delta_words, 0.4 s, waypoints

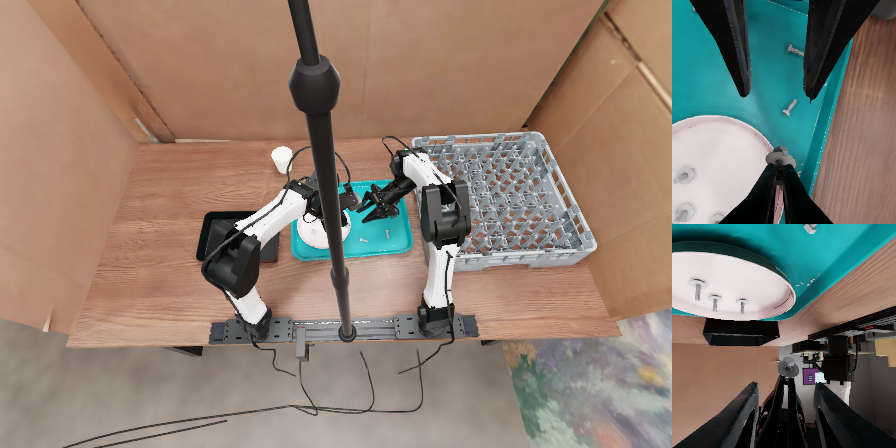R 68 851 503, -75 58 -33, 39 -1 -92, 33. L 10 851 479, 52 85 11, 37 -11 -92, 3. Camera 989, -1 87 49, 100 2 0

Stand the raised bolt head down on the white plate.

R right 22 down 11 away 1 tipaway 23 ccw 19 tipright 1 open 1 L left 45 down 27 away 39 tipnear 10 ccw 17 tipleft 19 close 3
